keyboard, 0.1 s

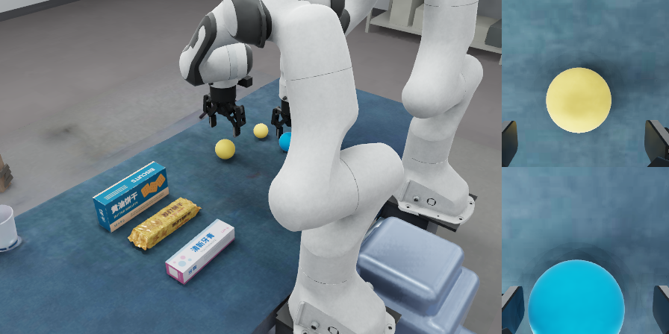R 128 803 1265, 1 100 -1, 78 -1 -63, 85. L -80 732 1217, 0 100 0, 78 0 -63, 85. Camera 836, 0 58 81, 100 0 0

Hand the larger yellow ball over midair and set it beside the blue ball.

R> a2 r20 s4 k2 e3 j1 L> f16 w1
